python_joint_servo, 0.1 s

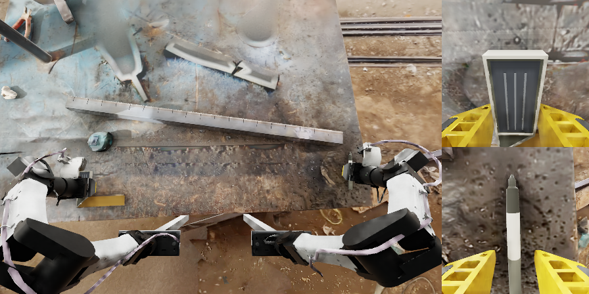R joints -50 105 66 -41 -7 -42, 248 -494 27, 22 -6 -97, -13 -99 3, 38. L joints 51 98 59 -50 0 47, 183 458 25, 1 2 -100, 6 -100 -2, 40. Camera 158 1 804, 22 -2 -98, 1 -100 2
right.servo_j([-0.881, 1.831, 1.157, -0.710, -0.124, -0.738])
right.gripper.move(0.038)
left.servo_j([0.884, 1.718, 1.037, -0.867, 0.003, 0.828])
left.gripper.move(0.040)

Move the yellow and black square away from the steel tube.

right.servo_j([-0.887, 1.866, 1.153, -0.708, -0.138, -0.733])
left.servo_j([0.890, 1.753, 1.013, -0.849, 0.006, 0.827])
left.gripper.move(0.000)
